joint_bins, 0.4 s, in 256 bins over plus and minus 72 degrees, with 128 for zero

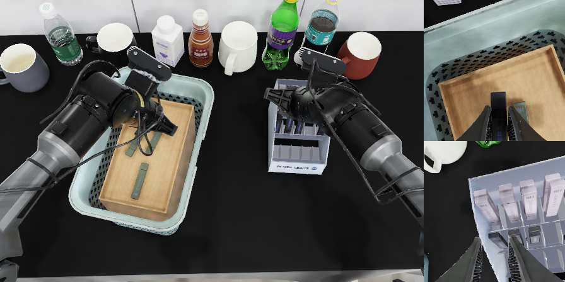R joints 23 88 -70 -13 48 49, 373 -183 165, 52 5 -85, -26 -94 -22, 20. L joints -35 96 -88 7 62 -2, 356 90 179, 37 -16 -91, -55 -83 -7, 13. Camera -5 4 856, 40 -3 -91, -6 -100 1

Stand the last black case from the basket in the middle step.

124 131 93 163 155 148 114 111 124 140 139 125 99 20
